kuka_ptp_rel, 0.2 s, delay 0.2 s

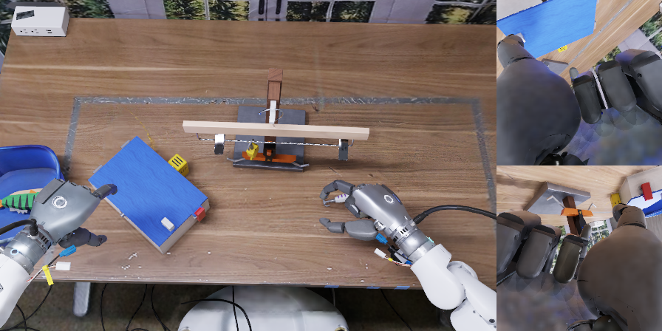R joints -86 -53 -2 -121 -16 13 -3, 417 -115 141, 15 66 -73, -99 7 -14, 39, tips -75 -137 227, -73 -185 229, -35 -148 128, -15 -150 123, 1 -156 118. L joints 101 42 -47 -130 33 -31 -26, 381 327 221, 25 -5 -97, 95 -16 26, 78, tips -67 126 221, -69 218 221, -27 155 120, -5 155 118, 13 161 109. Camera 53 51 1195, 40 -1 -92, -1 -100 0

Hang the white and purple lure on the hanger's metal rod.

R: PTP_REL {A1 7.27, A2 -3.13, A3 -3.44, A4 3.34, A5 -1.25, A6 0.33, A7 5.85}
R: GRIP(41.0)
L: GRIP(80.0)
